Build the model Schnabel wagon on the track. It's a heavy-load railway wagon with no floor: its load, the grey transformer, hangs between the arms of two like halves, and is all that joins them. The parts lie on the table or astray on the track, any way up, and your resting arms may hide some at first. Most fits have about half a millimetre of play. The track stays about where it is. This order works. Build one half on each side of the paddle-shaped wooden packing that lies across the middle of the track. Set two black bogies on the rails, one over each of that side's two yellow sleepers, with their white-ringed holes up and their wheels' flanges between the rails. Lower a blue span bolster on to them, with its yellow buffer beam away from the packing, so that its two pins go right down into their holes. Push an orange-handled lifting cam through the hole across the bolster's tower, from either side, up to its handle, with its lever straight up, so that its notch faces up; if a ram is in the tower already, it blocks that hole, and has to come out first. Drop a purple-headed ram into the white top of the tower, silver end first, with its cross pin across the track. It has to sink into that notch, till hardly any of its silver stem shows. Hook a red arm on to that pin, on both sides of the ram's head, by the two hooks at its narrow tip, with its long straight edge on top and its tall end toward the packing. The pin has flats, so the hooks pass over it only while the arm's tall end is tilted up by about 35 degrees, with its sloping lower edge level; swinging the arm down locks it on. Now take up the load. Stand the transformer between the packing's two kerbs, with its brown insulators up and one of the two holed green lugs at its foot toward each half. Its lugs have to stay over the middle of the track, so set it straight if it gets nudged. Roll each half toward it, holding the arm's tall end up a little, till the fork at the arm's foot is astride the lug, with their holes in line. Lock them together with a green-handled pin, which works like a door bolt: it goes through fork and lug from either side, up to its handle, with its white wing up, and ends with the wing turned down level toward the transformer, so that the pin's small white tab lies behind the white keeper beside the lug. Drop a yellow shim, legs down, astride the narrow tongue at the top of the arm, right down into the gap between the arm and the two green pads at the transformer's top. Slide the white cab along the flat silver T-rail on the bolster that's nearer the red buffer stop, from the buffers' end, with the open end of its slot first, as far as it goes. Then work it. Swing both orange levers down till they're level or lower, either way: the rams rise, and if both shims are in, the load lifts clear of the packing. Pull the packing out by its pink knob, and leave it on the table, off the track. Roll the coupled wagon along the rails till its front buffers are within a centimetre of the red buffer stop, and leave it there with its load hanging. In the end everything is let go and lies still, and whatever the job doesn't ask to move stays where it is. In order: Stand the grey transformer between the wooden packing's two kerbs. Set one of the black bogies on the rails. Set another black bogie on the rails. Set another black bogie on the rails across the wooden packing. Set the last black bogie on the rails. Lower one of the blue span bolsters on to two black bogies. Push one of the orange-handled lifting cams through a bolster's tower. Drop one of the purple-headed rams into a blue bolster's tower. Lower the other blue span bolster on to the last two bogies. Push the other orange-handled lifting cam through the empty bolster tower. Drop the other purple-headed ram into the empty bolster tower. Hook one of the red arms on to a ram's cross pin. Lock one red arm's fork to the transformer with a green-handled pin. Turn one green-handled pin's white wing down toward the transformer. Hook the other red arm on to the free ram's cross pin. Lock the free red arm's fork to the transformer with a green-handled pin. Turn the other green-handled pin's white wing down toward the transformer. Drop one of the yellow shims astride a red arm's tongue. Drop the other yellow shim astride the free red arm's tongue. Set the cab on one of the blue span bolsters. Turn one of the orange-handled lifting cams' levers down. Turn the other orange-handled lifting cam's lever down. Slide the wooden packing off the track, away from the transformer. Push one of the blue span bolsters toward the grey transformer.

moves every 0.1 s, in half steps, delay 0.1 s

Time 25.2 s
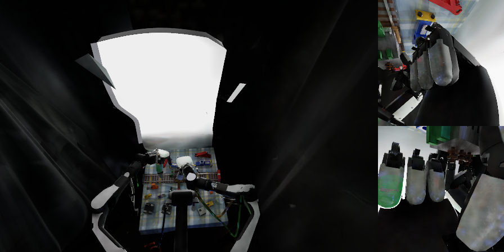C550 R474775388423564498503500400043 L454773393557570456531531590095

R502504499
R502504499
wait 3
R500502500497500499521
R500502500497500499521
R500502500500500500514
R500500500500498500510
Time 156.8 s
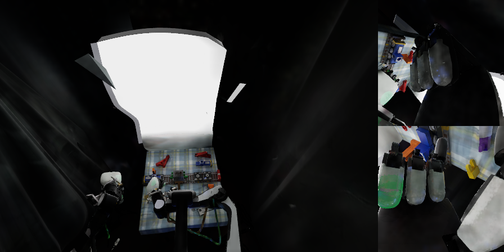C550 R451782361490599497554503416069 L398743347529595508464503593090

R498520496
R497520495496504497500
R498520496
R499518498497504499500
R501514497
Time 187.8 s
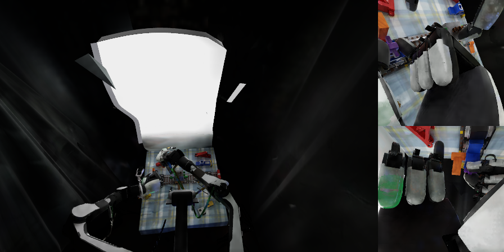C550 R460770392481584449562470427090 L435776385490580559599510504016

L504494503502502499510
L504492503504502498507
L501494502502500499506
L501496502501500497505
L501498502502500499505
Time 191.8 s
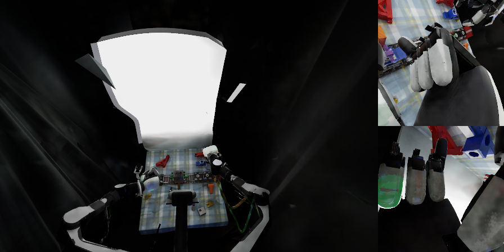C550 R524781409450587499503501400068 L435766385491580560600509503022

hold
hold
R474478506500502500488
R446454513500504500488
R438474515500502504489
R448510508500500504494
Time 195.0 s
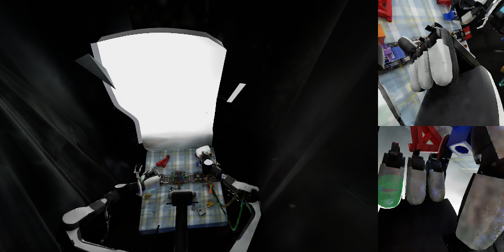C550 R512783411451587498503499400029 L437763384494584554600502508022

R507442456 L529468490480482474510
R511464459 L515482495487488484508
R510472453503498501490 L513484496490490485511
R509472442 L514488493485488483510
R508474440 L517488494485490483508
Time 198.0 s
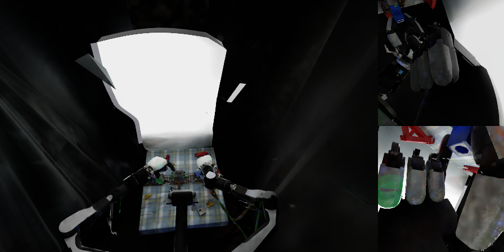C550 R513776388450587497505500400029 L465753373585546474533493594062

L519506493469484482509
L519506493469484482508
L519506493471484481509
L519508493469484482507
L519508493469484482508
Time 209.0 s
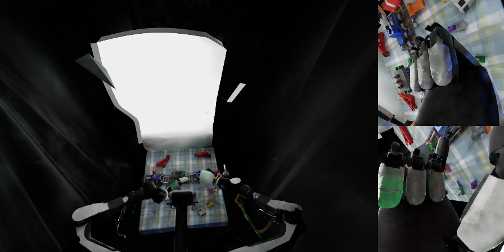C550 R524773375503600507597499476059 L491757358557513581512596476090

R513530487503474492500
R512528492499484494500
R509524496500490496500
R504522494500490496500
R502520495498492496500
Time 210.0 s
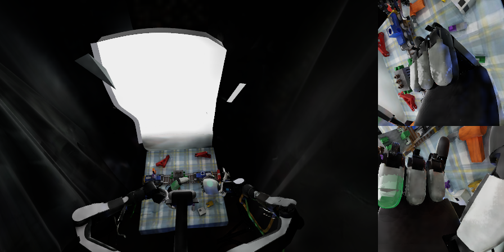C550 R528782373508599510600492496059 L491757358557513581512596476090

hold
hold
R494508479499500498488
R489514461499502498488
R490512462497502499492
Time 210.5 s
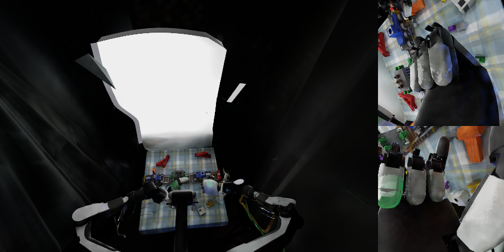C550 R526783370509599511600492496055 L491757358557513581512596476090

R491518469496500502486
R496520478500500500488
R496524475497502499492
R490520476
R491514482
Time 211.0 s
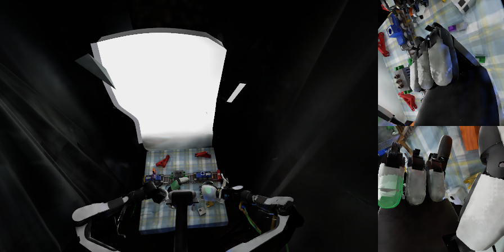C550 R525787365508599510600492495042 L491757358557513581512596476090

R497514490498500501494
R501516497500500500494
R499518498
R500518500
R500518500
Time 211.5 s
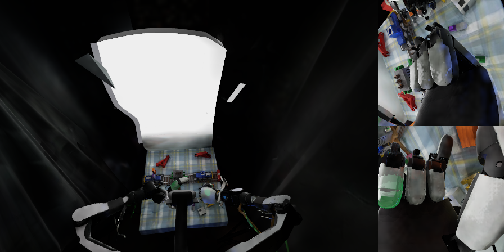C550 R524790364508599510600492495037 L491757358557513581512596476090

R500512500
R499506498
R501504497
R501504497
R501504497
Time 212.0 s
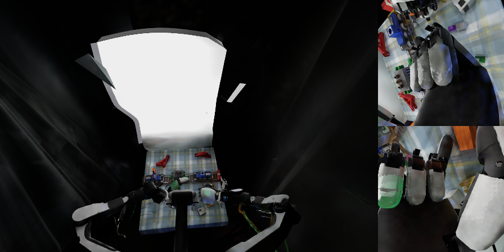C550 R524791364507599510600493496037 L491757358557513581512596476090

R501504497
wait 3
R502502499499500498472
R502502499499500498472
R503500501500500500483
R501498502500500500492
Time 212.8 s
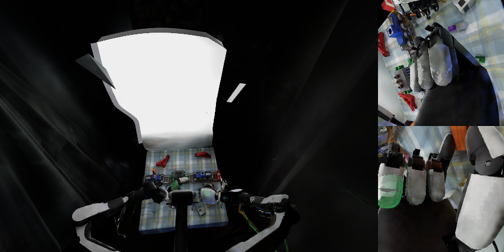C550 R524792363508599509600492496018 L491757358557513581512596476090

R501498502500500500492
R501498502500500500492
hold
hold
R501468502
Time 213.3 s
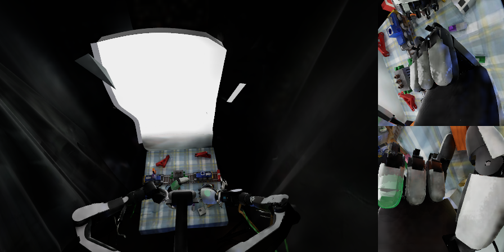C550 R524792363508599509600492496018 L491757358557513581512596476090

R502438504
R502442508
R496442511504510512490
R494442505494520523490
R491446504487524529490
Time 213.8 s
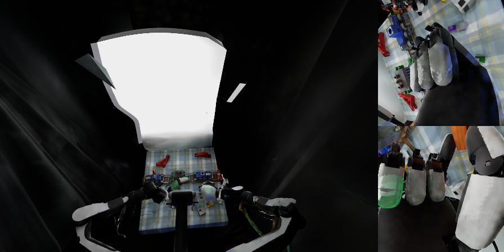C550 R524782363503600504599498489018 L491757358557513581512596476090

R496458509484524526490
R497470508483524524490
R494474510484524526490
R495480507481524525490
R496484504479522526490
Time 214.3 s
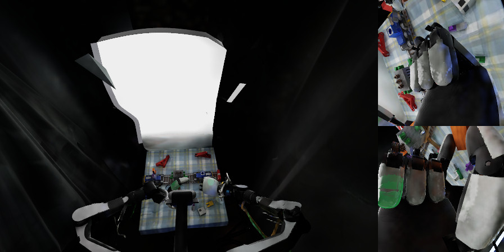C550 R523776364481597488593514466018 L491757358557513581512596476090

R493484504479520526490
R491486504479520526490
R492488506481520525490
R492488506479522526490
R491490504479522526490
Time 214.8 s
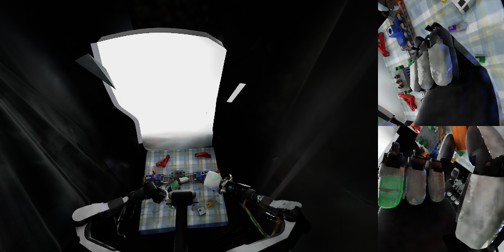C550 R522773365457587476580524445018 L491757358557513581512596476090

R491490504479520526490
R490492503479520526490
R491492504479520526490
R491492504478520527490
R491492504479520526490
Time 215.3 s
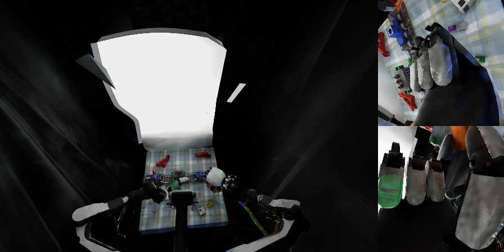C550 R520771365435569470562526426018 L491757358557513581512596476090

R492494506479520526490 L521512512493506513500
R491494504479520526490 L543524523487510522500
R491494504479520526490 L562528530484516526500
R489494505480520528490 L571528525484520526500
R491496504482520527490 L567528522483518524500
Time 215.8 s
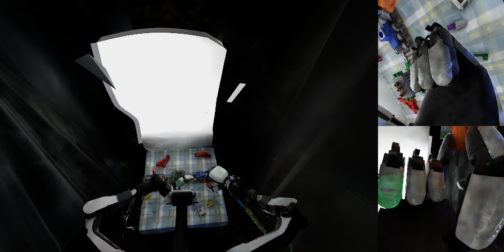C550 R519770366416547472542522412018 L498762363560531574493594466090

R491498504485516523490 L563524520484516521500
R492498502488512517490 L550518515488512517500
R490496503487514520490 L531508509494506510500
R487494500481518525490 L516502501
R485496501480520528490 L504500500
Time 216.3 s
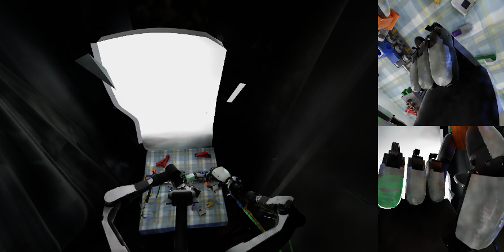C550 R518770367406527480524514404018 L507765365561544566480589459090

R485498501480520528490
R486498503481520529490
R484498504481520529490
R487506506489512519490
R489510505496504509490
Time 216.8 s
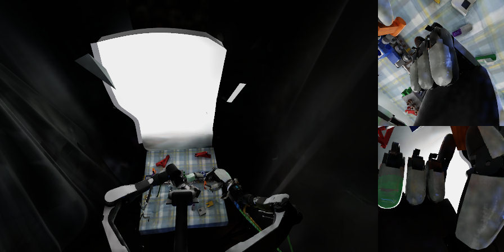C550 R515770368400503493507501400018 L506765366561544566480589459090

R493512508500502504490
R496510511
R496510511500504504490
R496510511
R496506506
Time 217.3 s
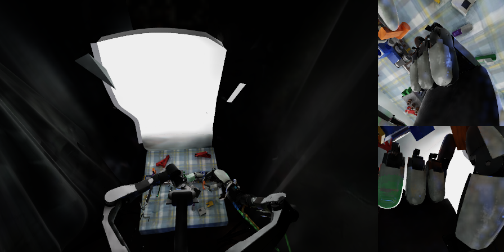C550 R514773370400500495505499400018 L506765366561544566480589459090

R496502504
R497498504
R499496503
R499496503
R499496503
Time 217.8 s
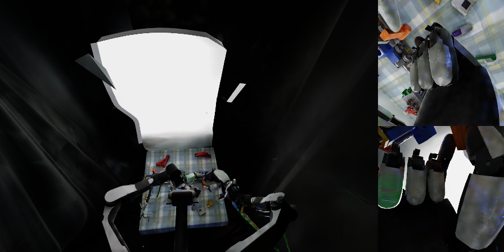C550 R514773370400500495505499400018 L506765366561544566480589459090

R499496503
hold
hold
R502496486
R503492470
R502492459
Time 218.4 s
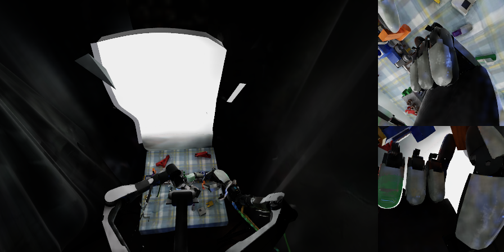C550 R514773368400499495505500400018 L506765366561544566480589459090

R505490460
R524492454502486499490
R546496448499472498490
R550502462502476495490
R555502468504478494490
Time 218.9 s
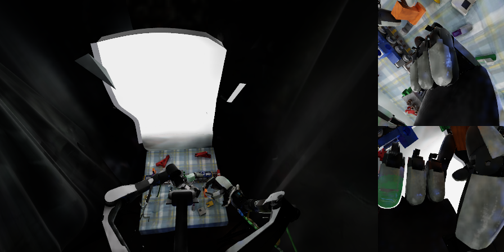C550 R519772356402499482518499402018 L506765366561544566480589459090

R555498457501472497490
R548502462500474496490
R549502464500474496490
R551502454499470498490
R545504460501474497490
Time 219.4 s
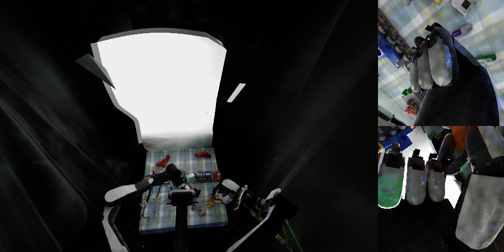C550 R530772345409498459541498409018 L506765366561544566480589459090

R545504460501476497490
R545502455500474500490
R543504456497474499490
R526520480499486498490
R510532497
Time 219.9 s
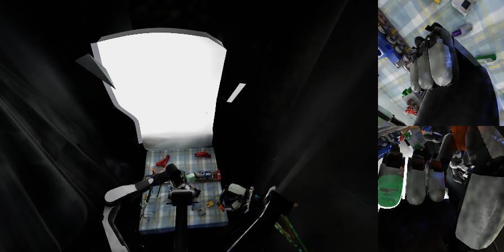C550 R539773337418499442558497418018 L506765366561544566480589459090

R501530502
R499526498
R499524498
R499522498
R499520498
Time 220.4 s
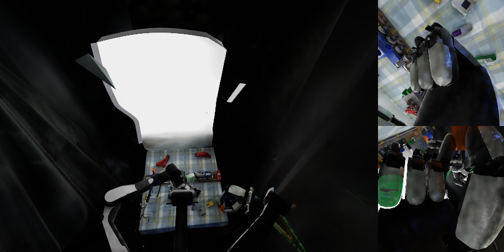C550 R539778337418499442558497418018 L506765366561544566480589459090

R500516500
R502516499
R500518500
R499514498
R499508498
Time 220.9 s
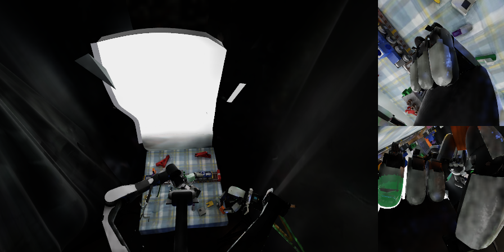C550 R539782337418499442558497418018 L506765366561544566480589459090

hold
hold
hold
R503502501500502500522
R501502502500502500522
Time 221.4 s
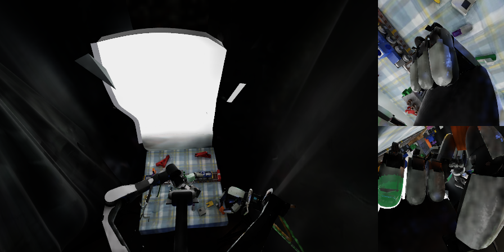C550 R539782337418499443557497418018 L506765366561544566480589459090

R500502500500500500515
R500500500500500500510
R500500500500500500507
R500500500500500500506
R500500500500500500506
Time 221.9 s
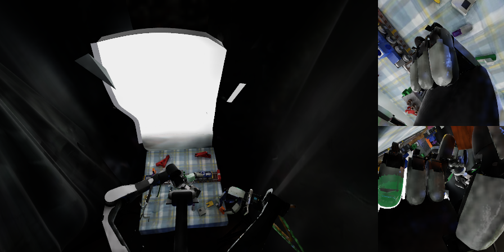C550 R539782337418499443557497418030 L506765366561544566480589459090

R508472507500500500505 L513502487511510495500
R517444512500500500505 L525504474521522492500
R517450512502500499505 L521506474514518493500
R519450529509502496505 L513506478514516493500
R518446540510502493500 L511504486522520491500
R512458532508502494500 L506502490519514493500
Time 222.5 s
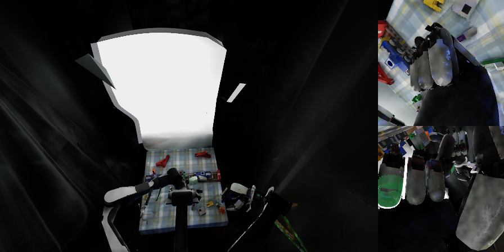C550 R542773340418501443557498418030 L511765362574529561481596478090

R508476547517506485500 L507504487517514494496
R505492560521510476500 L511502486525520492500
R503490564523514471500 L513504485529524490500
R505486564523516471500 L512504483528526488500
R505480560521518471500 L510504484528524488500
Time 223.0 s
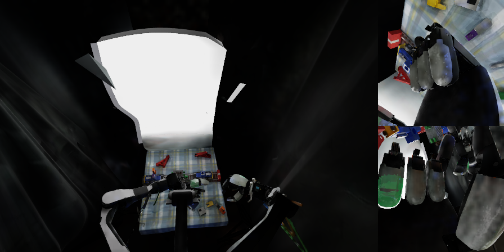C550 R543770354416526453549502413030 L515765359586511550486599502090

R504482558519518471500 L509504487529524490500
R504478554519518471500 L509504487530524492500
R505476551520518472500 L510504488529524490500
R505474547517518471500 L510504488529524490500
R505474542516518470500 L507504492528522493500
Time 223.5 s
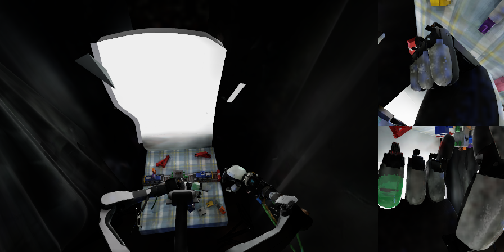C550 R545768367421554471537506407030 L517766356595493531497595530090

R507468537516518470500 L509504491528524493494
R506466530513518469500 L511504490530524492494
R507462523509514469500 L511504490530524492494
R507458514507512470500 L510504488529524495500
R513454509507508465500 L511504490528524493500
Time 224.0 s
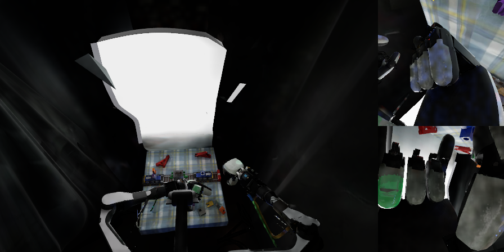C550 R547761374439578487528507404030 L520766354598483507511584553084

R513450500503506465500 L511504490530526492500
R509446487499502467500 L509504491530524494500
R505444479496498469500 L510504493530524494500
R515440472496496466500 L509504491529524495500
R522438469497496468500 L509504491526522494500
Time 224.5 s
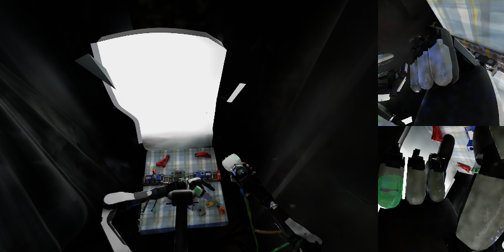C550 R553748372468594489529498404030 L522766352596480480528567569084

R513454476499496480500 L505502493518514496500
R522458482499502494500 L506504495514514497495
R539452485501506497500 L505504493517516498495
R551446486502508499500 L506502495518514496500
R555460502503516514500 L507504492524520495500
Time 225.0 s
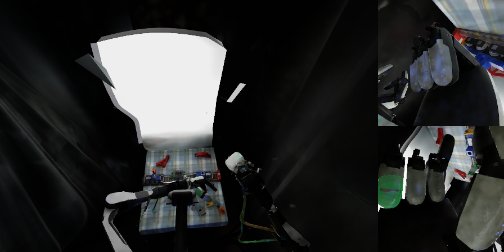C550 R560736368480597489529495404030 L523766351592482464539553575080

R553470521504522530500 L509506491530524496500
R536486518503516523500 L510502493530524496500
R517498507501508511500 L512500492529524495500
L512500492530526494495
L512498492530526494495
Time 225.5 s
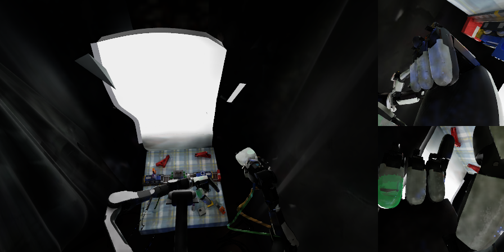C550 R567732371466594494520500402030 L525767349581492442557531576079

L512498492530524494500
L510498493530524494500
L512498492529526495500
L512500492529526495500
L513498494529526495500
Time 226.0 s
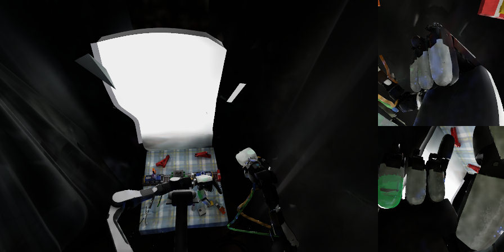C550 R567732371466594494520500402030 L527768347567508426573510567077

L512500492530526494500
L511500495530526494495
L510500493529526495495
L510500493530526496500
L512498492529526495500
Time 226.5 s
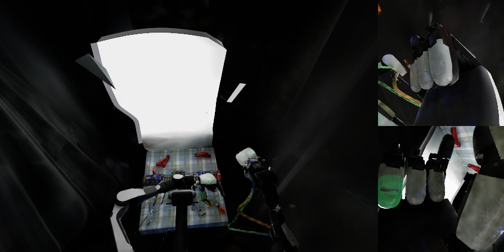C550 R567732371466594494520500402030 L528769346550527418586491550073

L512498492529528495500
L511500490529528495500
L512500492529528495500
L511500490527528496500
L512500492527530496495
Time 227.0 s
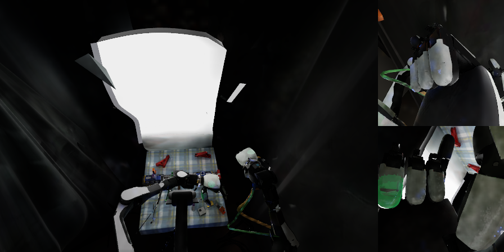C550 R567732371466594494520500402030 L530769344532547418594478524073

L511502490529530495495
L513502491529530495495
L513502489527530496500
L513500489525530496500
L511500490525530496500
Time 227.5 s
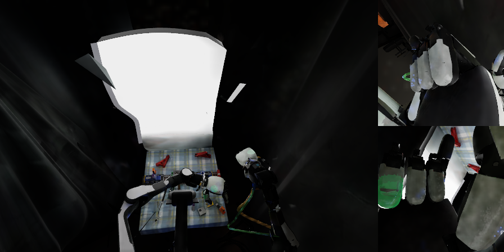C550 R567732371466594494520500402030 L532770343514565426596472494068

L511502490525530496500
L513502489525532496500
L513502489525532496500
L512502487525532496500
L512504487523534497500
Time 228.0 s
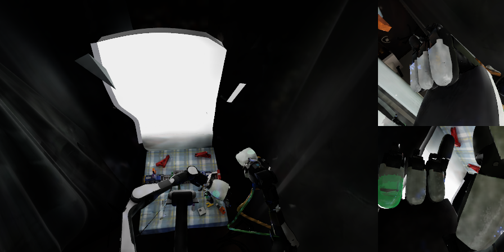C550 R567732371466594494520500402030 L534771341499581441590475464068

L512504487521534498500
L514506488521534498500
L513506487521534498500
L513508487521536501500
L513510487519536502500
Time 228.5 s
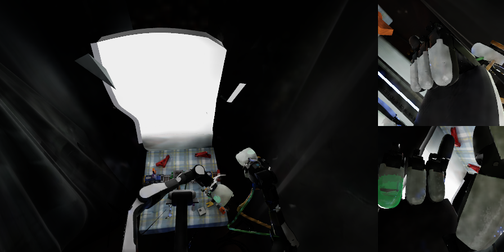C550 R567732371466594494520500402030 L536773339485591461575484435068

L513512487514528502500
L512512487507518501500
L508514489505514502500
L505516493504512503500
L504516491504512504500
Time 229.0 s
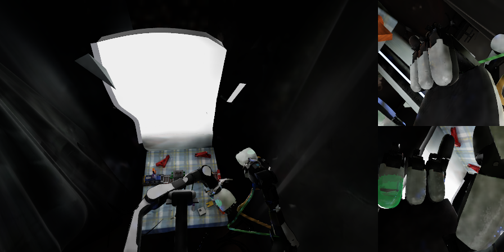C550 R567732371466594494520500402030 L538776338479594472563491423068

L504516491504510503500
L503510492501508502500
L500506496
L499504498
L499504498
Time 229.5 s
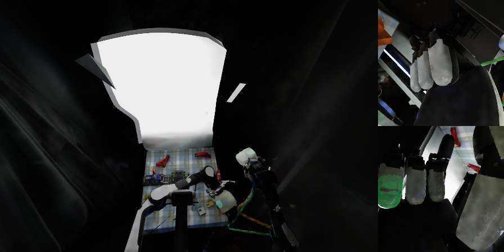C550 R567732371466594494520500402030 L539777337477594474559492420068

L498504496
L496504497
L497504499
hold
hold
hold
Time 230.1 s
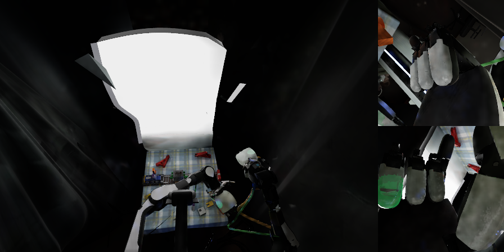C550 R567732371466594494520500402030 L538778337476594474559493420068

hold
L500496500502500499483
L501492502503500501483
L501502502501500502482
L501512502500500500491
L501516502500500500495
L500514500
